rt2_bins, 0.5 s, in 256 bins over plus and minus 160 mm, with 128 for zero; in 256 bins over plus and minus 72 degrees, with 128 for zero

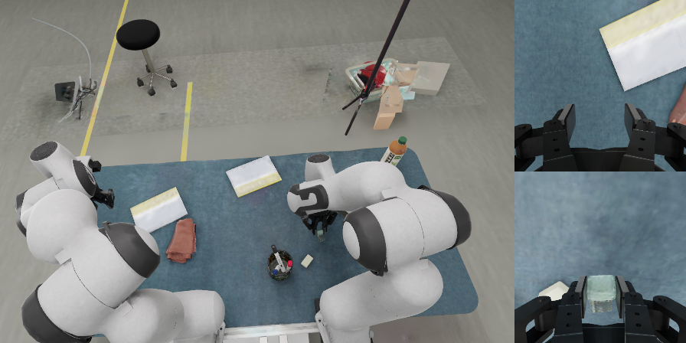R 290 -212 79, -39 -8 -92, 16 -99 2, 25. L 380 550 234, 0 0 -100, 3 -100 0, 45. Camera -108 28 1192, 52 -2 -85, -7 -100 -2

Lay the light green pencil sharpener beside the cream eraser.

0 107 122 100 128 128 123 255 128 128 128 128 128 128 118
